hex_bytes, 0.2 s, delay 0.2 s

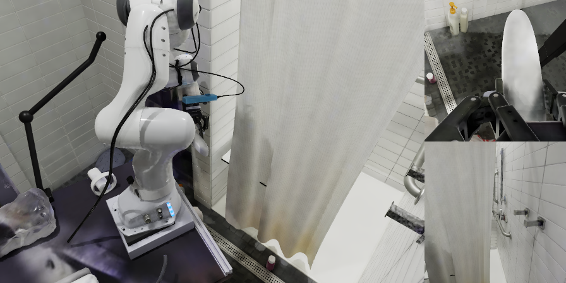R -66 954 988, 16 73 -67, -90 -18 -41, 42. Camera 1370, 0 70 72, 100 0 0

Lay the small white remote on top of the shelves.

7457EC7428837E3765F93
